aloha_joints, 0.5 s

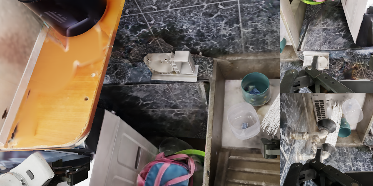R joints -4 -63 -7 -161 -3 127 -9, 347 -272 585, 47 -1 -88, -1 100 -2, 88. L joints 2 -89 10 -167 9 105 3, 241 274 589, 46 1 -89, 1 100 2, 88. Camera 165 -197 1218, 39 41 -83, 17 -91 -37
[0.026, -1.558, 0.173, -2.909, 0.161, 1.836, 0.060, 0.99, -0.067, -1.094, -0.117, -2.817, -0.047, 2.210, -0.162, 1.00]

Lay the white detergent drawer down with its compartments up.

[0.026, -1.558, 0.173, -2.909, 0.161, 1.836, 0.060, 1.00, -0.053, -0.889, -0.039, -2.720, 0.049, 2.216, 0.016, 0.80]
